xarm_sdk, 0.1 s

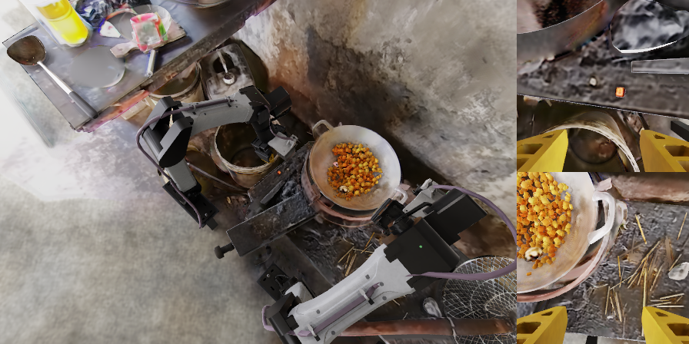R 272 -270 311, 49 0 -87, 3 -100 1, 48. L 296 95 106, 6 -44 -90, -100 -2 -6, 47. Camera -30 -124 907, 27 25 -93, 68 -73 0
right.set_servo_cartesian([271.6, -270.5, 310.9, 179.1, -29.4, 2.2])
right.set_gripper_position(437)
left.set_servo_cartesian([296.4, 95.4, 105.9, -176.4, -26.0, -90.3])
left.set_gripper_position(429)

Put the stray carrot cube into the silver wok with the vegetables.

right.set_servo_cartesian([271.8, -270.2, 311.1, 179.1, -29.6, 2.3])
right.set_gripper_position(439)
left.set_servo_cartesian([283.8, 82.0, 47.7, -181.5, -25.1, -88.7])
left.set_gripper_position(442)
